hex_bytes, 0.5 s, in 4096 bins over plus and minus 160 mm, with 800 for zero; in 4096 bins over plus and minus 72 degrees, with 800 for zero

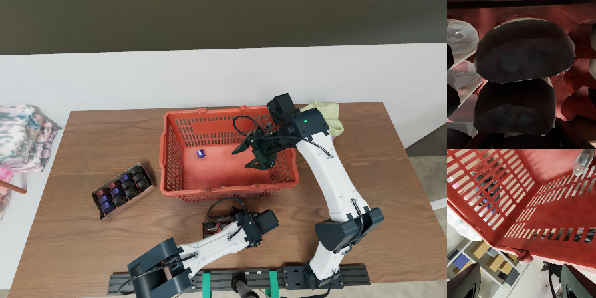R 59 616 288, -70 70 -8, 62 55 -56, 58. L 69 857 81, 3 100 0, 99 -3 13, 40. Camera 916, 0 89 46, 100 0 0

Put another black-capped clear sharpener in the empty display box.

8008008008008008005A07FE8057F78008008009FA
